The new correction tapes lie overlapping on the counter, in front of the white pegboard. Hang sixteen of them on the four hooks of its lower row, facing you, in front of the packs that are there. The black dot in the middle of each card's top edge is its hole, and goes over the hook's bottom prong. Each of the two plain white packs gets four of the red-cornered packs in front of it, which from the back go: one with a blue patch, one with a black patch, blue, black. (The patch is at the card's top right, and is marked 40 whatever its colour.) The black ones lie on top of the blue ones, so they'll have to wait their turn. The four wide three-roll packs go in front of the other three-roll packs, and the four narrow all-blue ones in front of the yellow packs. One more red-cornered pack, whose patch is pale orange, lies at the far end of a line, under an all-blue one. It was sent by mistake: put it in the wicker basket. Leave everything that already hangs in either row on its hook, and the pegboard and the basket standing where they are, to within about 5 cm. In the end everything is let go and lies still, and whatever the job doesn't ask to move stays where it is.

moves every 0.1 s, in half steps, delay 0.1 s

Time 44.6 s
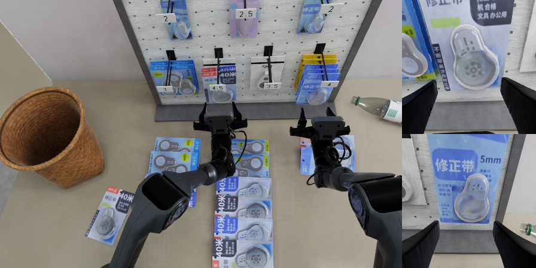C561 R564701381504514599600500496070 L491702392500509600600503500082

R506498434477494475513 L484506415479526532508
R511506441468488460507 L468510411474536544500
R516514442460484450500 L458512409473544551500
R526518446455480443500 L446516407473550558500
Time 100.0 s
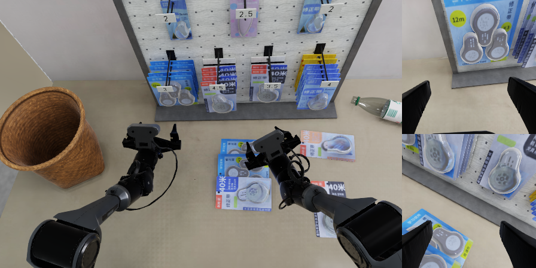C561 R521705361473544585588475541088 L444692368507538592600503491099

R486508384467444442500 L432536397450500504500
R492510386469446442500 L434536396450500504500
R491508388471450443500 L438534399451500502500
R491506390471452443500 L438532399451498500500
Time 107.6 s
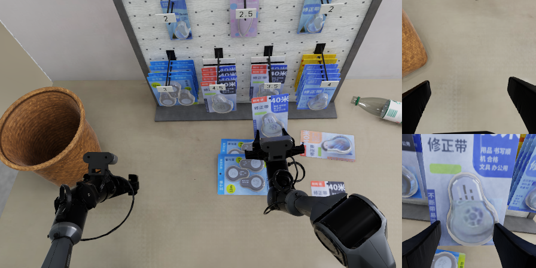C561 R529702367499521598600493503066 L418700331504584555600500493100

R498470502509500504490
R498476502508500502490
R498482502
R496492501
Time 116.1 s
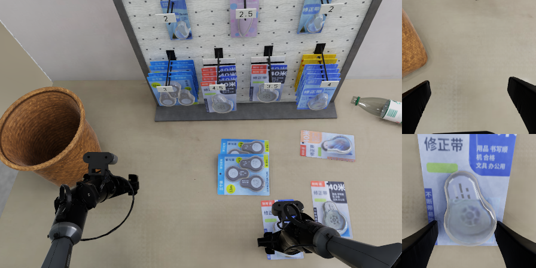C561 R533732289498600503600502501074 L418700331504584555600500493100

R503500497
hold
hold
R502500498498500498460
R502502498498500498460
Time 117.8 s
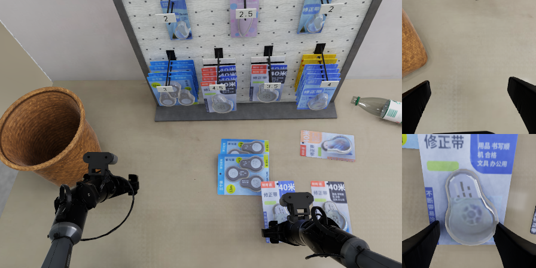C561 R531721301478593529598522505069 L418700331504584555600500493100

R478450671581496511490
R483450674584498502490
R492446678586506490490
R497440684589512486490
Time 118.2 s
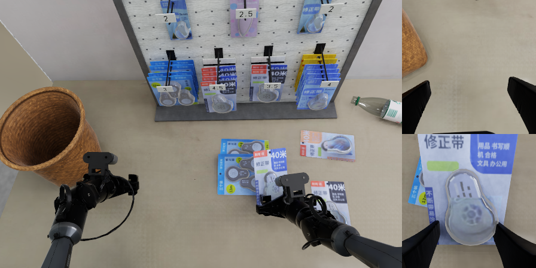C561 R527718325471575560596523518069 L418700331504584555600500493100

R501436674589518478490
R504432664585522475490
R508426643577526476490
R512422625570528478490
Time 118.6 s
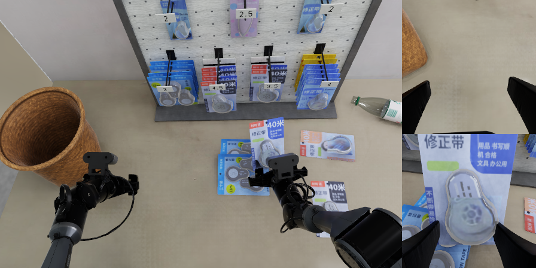C561 R527714351484547587599504516069 L418700331504584555600500493100

R513416591553522491490
R513412562541516501490
R512420539529510506490
R514430530523508505490
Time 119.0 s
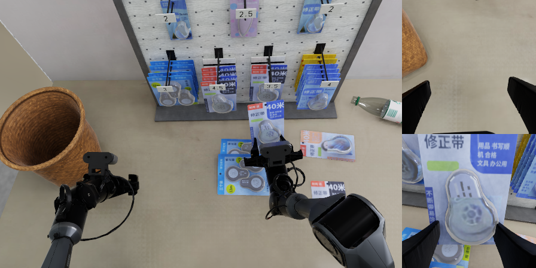C561 R527707364494526596600495507069 L418700331504584555600500493100

R516442522518508504490
R513450517516506503490
R511452515516506503490
R510454512514504503490
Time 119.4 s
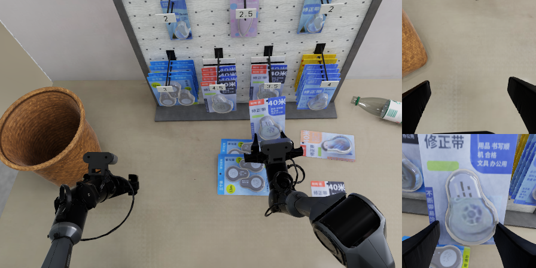C561 R527705366495524597600496506069 L418700331504584555600500493100

R510454512514504503490
R510454512516504503490
R508460512514504501490
R505472507508504500490
R503486503
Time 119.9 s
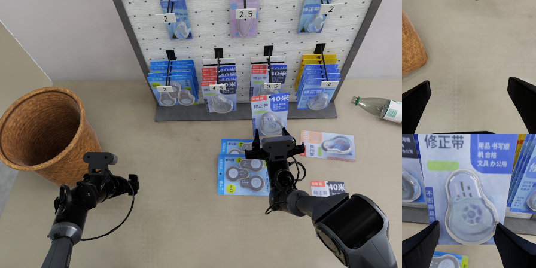C561 R528700367497519598600497504069 L418700331504584555600500493100

hold
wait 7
R500506508
R501512516500502502490
R501512525
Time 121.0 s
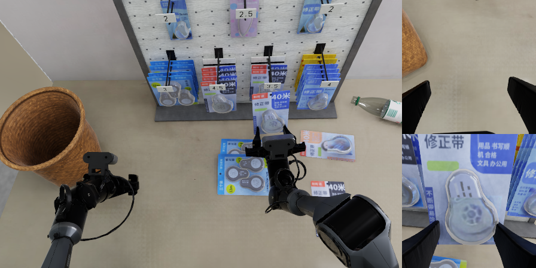C561 R529698368498517598600497503069 L418700331504584555600500493100

R498516526502502502490
R499518524
R497520524
R497518524500502500490
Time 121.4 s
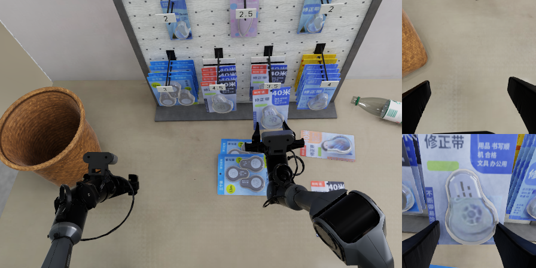C561 R529699372500516599600498501069 L418700331504584555600500493100

R497518524
R495520523500500500490
R499524524500502500490
R497518524502502502490
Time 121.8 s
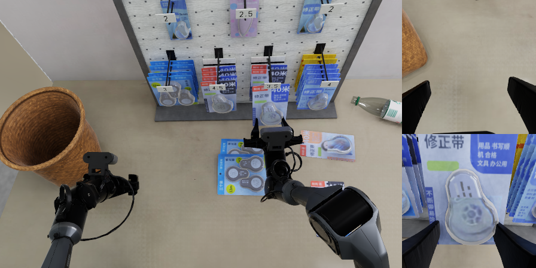C561 R529700376501514599600499500069 L418700331504584555600500493100

R497510524503500503490
R499508516
R500506510
R497506503
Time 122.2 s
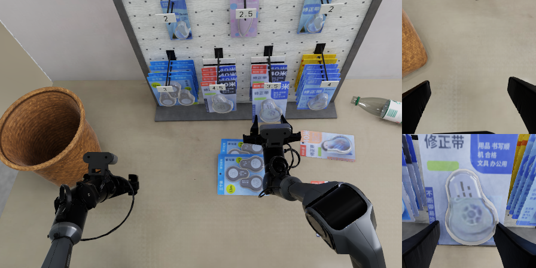C561 R529701379502513599600499498069 L418700331504584555600500493100

R495506503
R495508503
R496508501
R496506501
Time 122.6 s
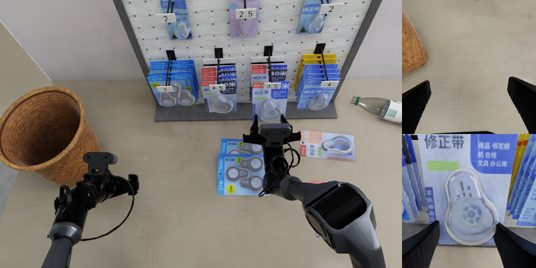C561 R529701380501513599600500499069 L418700331504584555600500493100

R498504500
R498504500
R500504500
R500504500
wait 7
R498506508500502502490
R496510518
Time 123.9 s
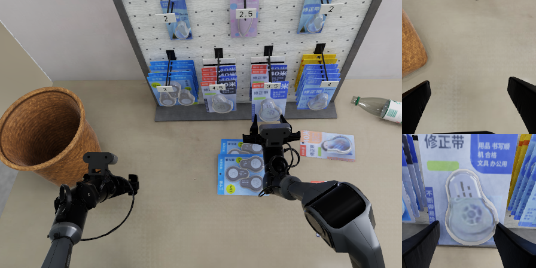C561 R528701380501512599600500499069 L418700331504584555600500493100

R497508532503504503490
R500508539505504505490
R503504535503504503490
R506500530504504501490
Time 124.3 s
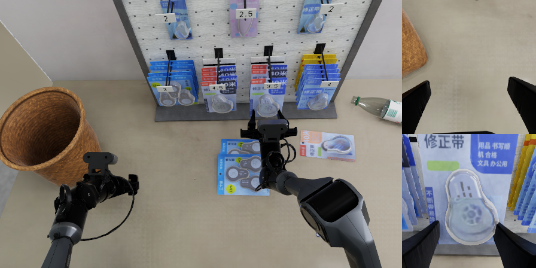C561 R527701385502509600600502498069 L418700331504584555600500493100

R504502517
R505502507
hold
hold
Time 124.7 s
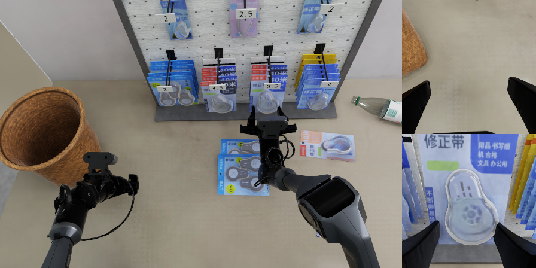C561 R527702388503507600600503497069 L418700331504584555600500493100

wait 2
R502502500498502500515
R502502498498500500515
R500502490496500499513
R500498482
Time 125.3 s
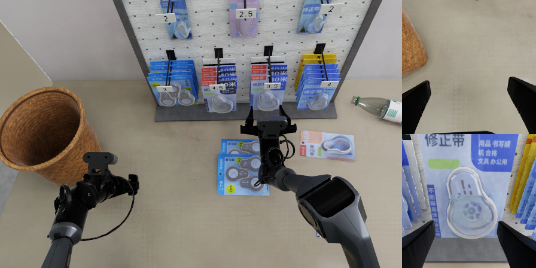C561 R528702388503508600600502497082 L418700331504584555600500493100

R499498459493496496500
R495492438491494496500
R483490429484482488517
R471492426478472481517
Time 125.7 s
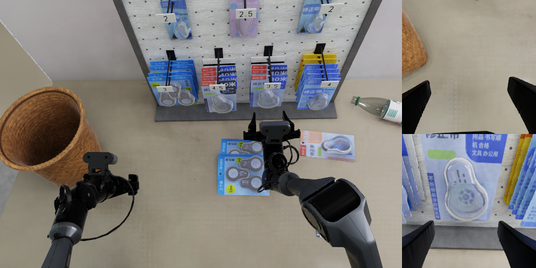C561 R529704382502514599600499498087 L418700331504584555600500493100

R460498428469460471509
R455502431467454464500
R455504431464448459500
R459506432464446458500
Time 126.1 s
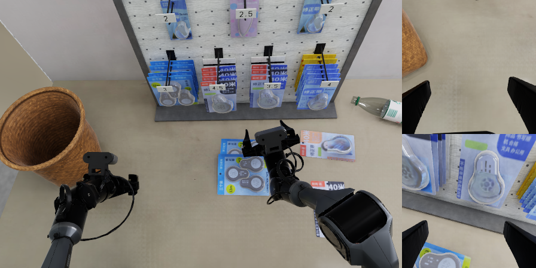C561 R523705370485532594597485520099 L418700331504584555600500493100

R464506431463444453500
R466508429463444451500
R468506428464444449500
R469500434465446452500
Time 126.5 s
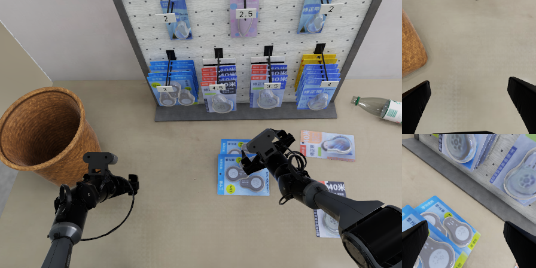C561 R518707359470558576580471553099 L418700331504584555600500493100

R470494438467448452500
R472492439469450452500
R475490437472450451500
R475490437474448449500
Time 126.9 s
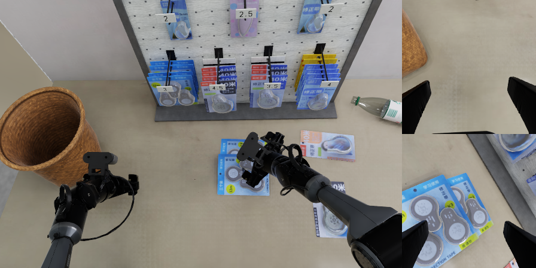C561 R514709349470580553553467578099 L418700331504584555600500493100

R479488444476452450500
R482488449478454450500
R487494456481462455500
R492498461484468460500
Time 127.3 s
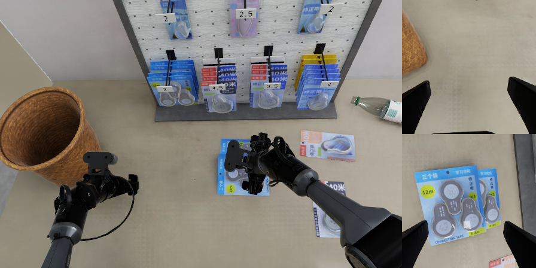C561 R511707341482592534521470593099 L418700331504584555600500493100

R495498476491480474500
R497498487497490487500
R497498495499496496500
R496496499
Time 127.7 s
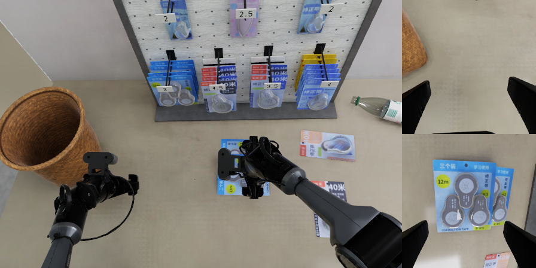C561 R511707337491596527507473596099 L418700331504584555600500493100

R494496499
R494496499
R494498499
hold
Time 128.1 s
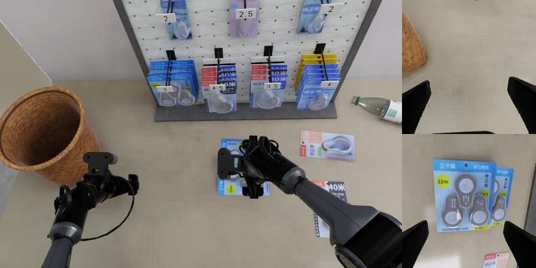C561 R510707337492596527507473596099 L418700331504584555600500493100

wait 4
R497518505498500498500
R493538513495500495500
R490564520491502494500
R488578526489504494500
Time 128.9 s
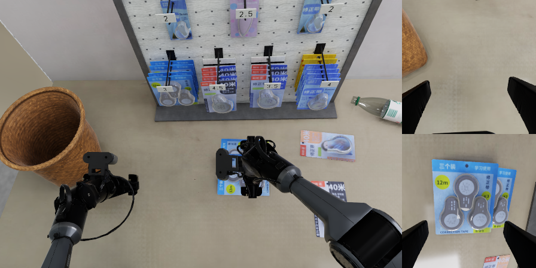C561 R509710338493596526505475597099 L418700331504584555600500493100

R491580523489504494500
R494574519489504494500
R497556514493504494500
R500542510495504497500
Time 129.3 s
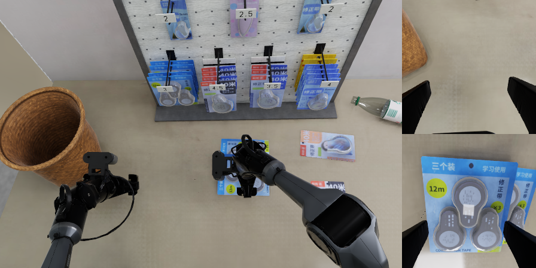C561 R508724341499598519505481598099 L418700331504584555600500493100

R501526506
R501518506
R503514503
R503512503
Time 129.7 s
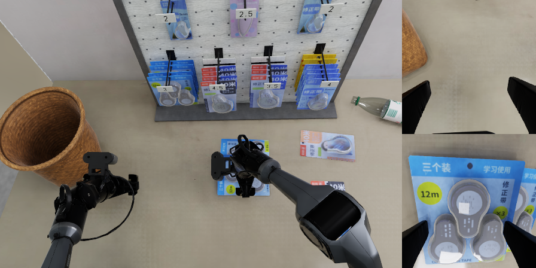C561 R508728342500599517505483598099 L418700331504584555600500493100

R501504504
R501500504
R501500504
R501500504
R501500504
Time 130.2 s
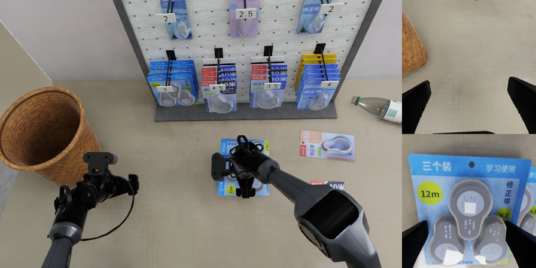C561 R508729342501599517505483598099 L418700331504584555600500493100

hold
hold
hold
hold
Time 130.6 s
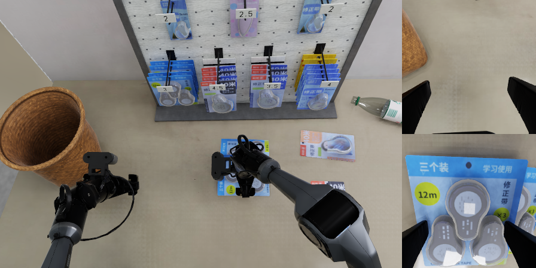C561 R508729342500598517506483598099 L418700331504584555600500493100

hold
hold
R500502498498500500460
R500502498498500500460
R500502498498500500460
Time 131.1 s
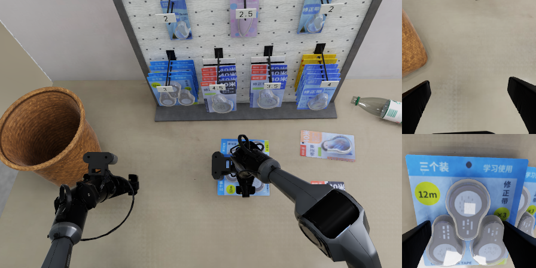C561 R508729343500598518506482598091 L418700331504584555600500493100

R500502498498500500460
R500494498500500500460
R502486500502500500460
R500468500503500503490
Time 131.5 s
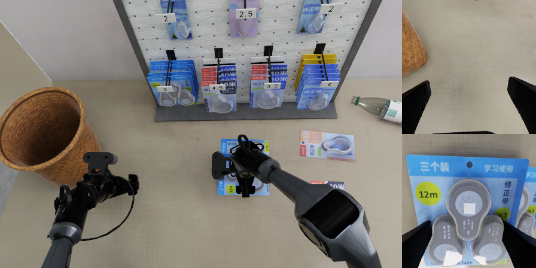C561 R508729343500598518506483598090 L418700331504584555600500493100

R500448500507500506490
R482444478505510507490
R465448456500522508490
R441464424492536509490
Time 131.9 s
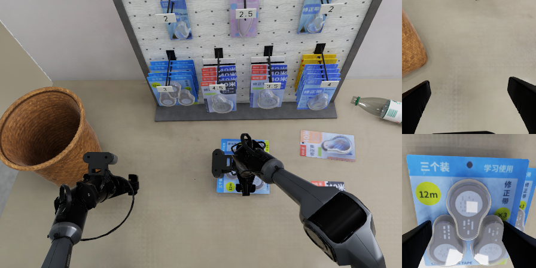C561 R507723342498598520510480598090 L418700331504584555600500493100

R423476402486544507490
R411484389484552507490
R404486385484556507490
R400488386486560509490
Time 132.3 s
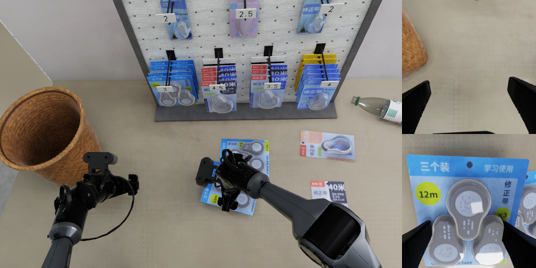C561 R496721328500599514534487593090 L418700331504584555600500493100

R398494384484562507490
R404500387485560505490
R409502392487558505490
R422500408489550504490
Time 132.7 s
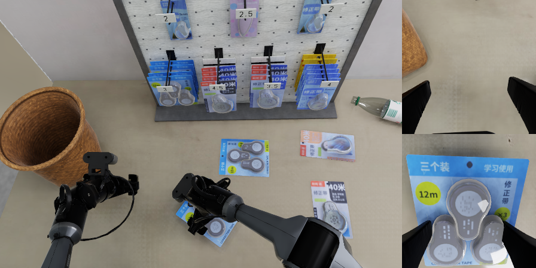C561 R480721309500600507563495577090 L418700331504584555600500493100

R431498420491544504490
R458496450495526503490
R479494475498514502490
R492494490
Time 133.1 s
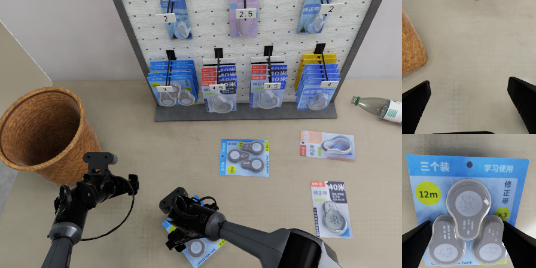C561 R470723298499600503579499561090 L418700331504584555600500493100

R495492495
R495492495
R495492495
R495494495
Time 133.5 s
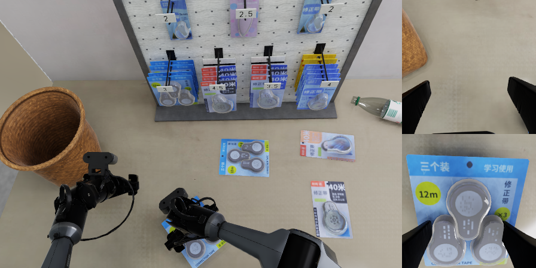C561 R470722298499600503580499560090 L418700331504584555600500493100

R495496495
R497496495
hold
hold
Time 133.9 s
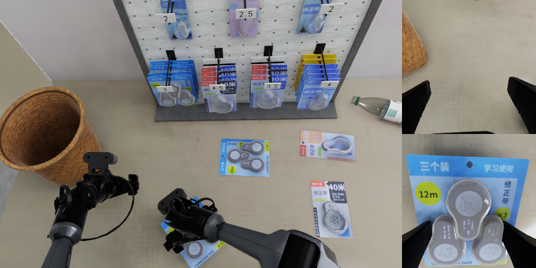C561 R470722298499600503579499561090 L418700331504584555600500493100

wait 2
R498506500
R498512500
R498522500
R498534500
R500540500
R500544500
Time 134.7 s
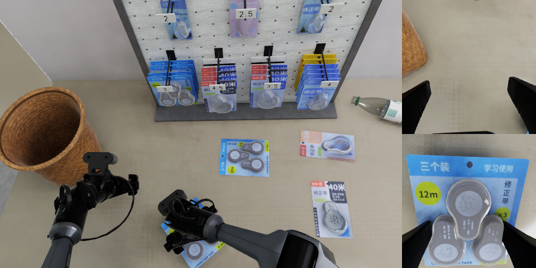C561 R470724297500600502579499561090 L418700331504584555600500493100

R500540500
R500536502
R500528500
R502522500
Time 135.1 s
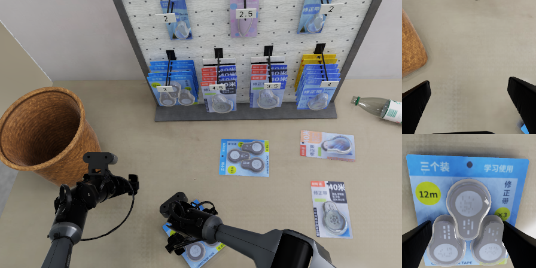C561 R469729297500600502579499561090 L418700331504584555600500493100

R502518500
R502514500
R502512500
R502512500
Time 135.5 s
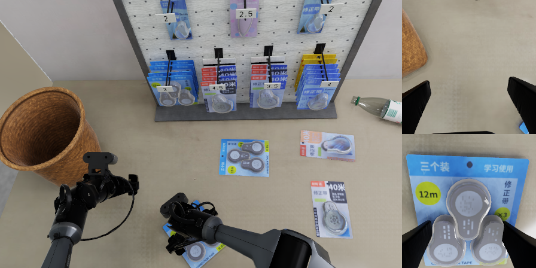C561 R469730297500600502579499561090 L418700331504584555600500493100

R502512500
R502510500
R502506500
R500502500
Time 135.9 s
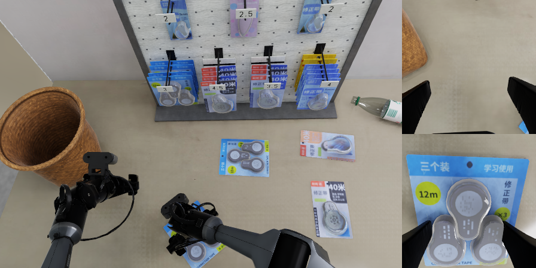C561 R470731297500600502579499561090 L418700331504584555600500493100

hold
R500500500500498500514
R500500500500498500511
R500490500502498502509
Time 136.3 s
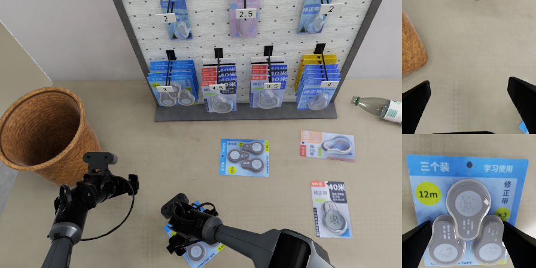C561 R469731297499600502579499561094 L418700331504584555600500493100

R503482503
R502456502503500507500
R499432504506500511500
R515422526506490511500
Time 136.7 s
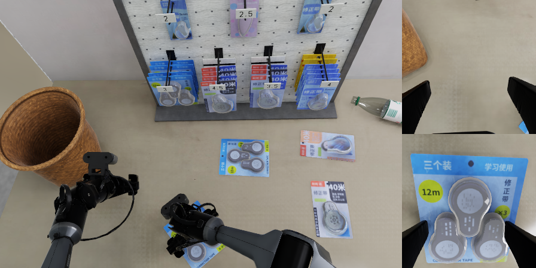C561 R470729297498600503579500561099 L418700331504584555600500493100

R530426549506482510500
R553440579505470507500 L514504493499498496500
R567448596505464505500 L526508483494494489500
R579456609505456503500 L543512470489488483500
